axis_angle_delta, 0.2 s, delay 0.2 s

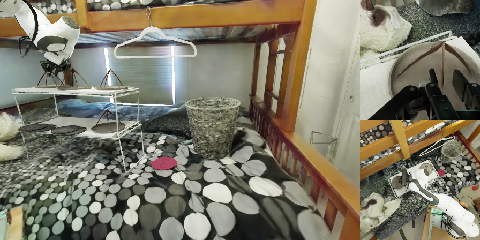R 711 -312 531, 75 26 -60, 27 -96 -7, 27. Camera -498 -238 587, 77 -56 -31, -60 -80 -2

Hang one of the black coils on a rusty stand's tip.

position: -4.1 -0.3 2.2; rotation: 0.94 0.00 -0.33 3.1; gripper: 2.7
